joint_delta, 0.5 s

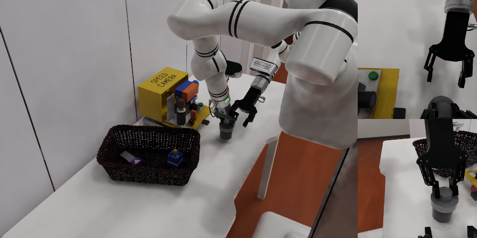R joints 9 87 51 62 -51 56 -119, 248 -139 52, 15 81 -57, 98 -19 0, 61. L joints -95 -92 13 -86 33 -4 51, 263 -71 84, -1 -50 -87, -100 2 0, 27. Camera -50 783 731, 42 -70 -58, -86 -51 0

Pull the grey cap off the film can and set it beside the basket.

R500500500500500500500501 L519485502516508502506473
